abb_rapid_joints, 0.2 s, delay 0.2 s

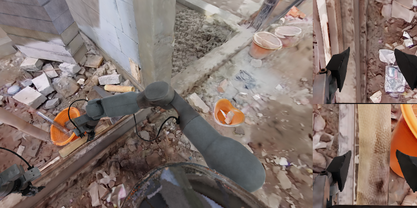R joints 26 82 -83 52 54 -18 -37, 636 118 350, 18 50 -85, 98 -2 19, 60. L joints -45 -31 89 -80 -21 15 66, 533 373 420, 10 -9 -99, -99 2 -10, 60. Camera 112 0 1235, 39 -36 -85, -67 -74 0
T_ROB_R: MoveAbsJ [26.1,82.3,-82.8,52.3,53.7,-18.2,-36.9], vmax, fine, tool0;
T_ROB_R: g_MoveTo 59.6;
T_ROB_L: MoveAbsJ [-44.8,-31.0,88.7,-79.9,-20.5,14.5,65.6], vmax, fine, tool0;
T_ROB_L: g_MoveTo 59.9;

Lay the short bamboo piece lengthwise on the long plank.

T_ROB_R: MoveAbsJ [27.3,80.8,-82.6,54.8,53.8,-19.2,-36.9], vmax, fine, tool0;
T_ROB_R: g_MoveTo 65.9;
T_ROB_L: g_MoveTo 60.5;
